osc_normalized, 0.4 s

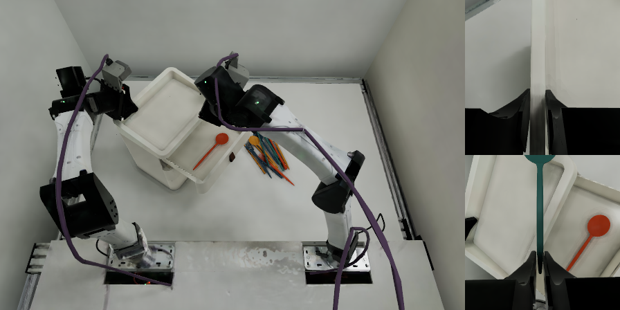R 318 101 333, 71 31 -63, -8 -86 -50, 5. L 392 333 266, 71 -48 -52, -55 -83 2, 16. Camera -182 37 964, 50 -1 -87, 0 -100 2

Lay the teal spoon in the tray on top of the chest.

[-0.022, 0.370, -0.043, 0.241, -0.057, 0.006, 1.00, 0.000, 0.000, 0.000, 0.000, 0.000, 0.000, 1.00]
